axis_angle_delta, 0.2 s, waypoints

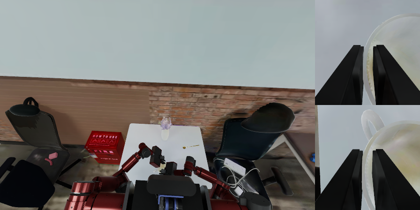R 264 13 73, 18 61 -77, 98 -19 8, 9. L 353 0 72, -12 -63 -77, -99 7 9, 8. Camera -52 46 1213, 69 2 -72, 5 -100 1

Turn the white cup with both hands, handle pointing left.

right position: 0.0 0.1 0.0; rotation: 0.00 0.00 -1.00 3.2; gripper: 0.5
left position: 0.1 -0.5 0.1; rotation: 0.05 -0.17 -0.98 3.4; gripper: 0.3
